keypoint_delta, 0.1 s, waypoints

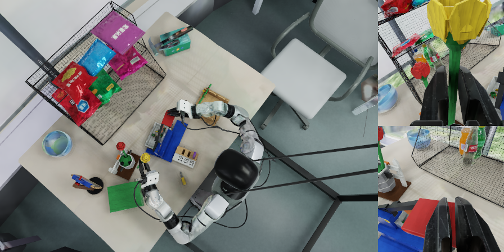R -84 1116 392, -95 32 3, 4 1 100, 7. L -192 1083 169, -34 -2 94, 87 37 32, 9. Camera 1331, 0 96 28, 100 0 0

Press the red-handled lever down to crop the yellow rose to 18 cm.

R500500500500499496500499505 L466491515413488459434507451
